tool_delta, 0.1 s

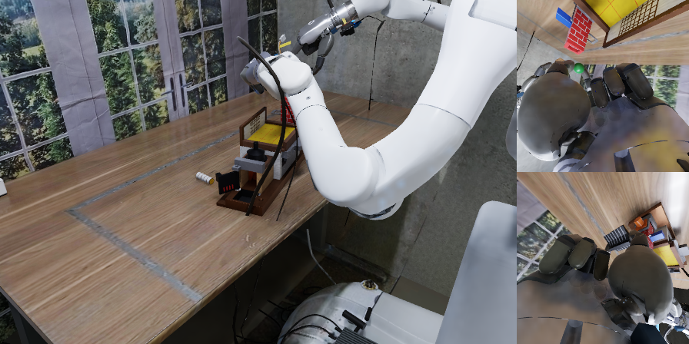R 149 312 1247, -8 100 6, 90 10 -43, 44, tips -73 -133 230, -72 -190 231, -38 -144 129, -10 -143 128, 2 -156 117. L 63 306 1082, 43 70 57, -80 0 60, 16, tips -60 151 220, -60 176 221, -30 148 125, -9 148 127, 6 160 114. Camera 550, 0 48 88, 100 0 0

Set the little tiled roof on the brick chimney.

R500500500500500500485i500500500m500500500 L480505530502500501484t500500500i500500500
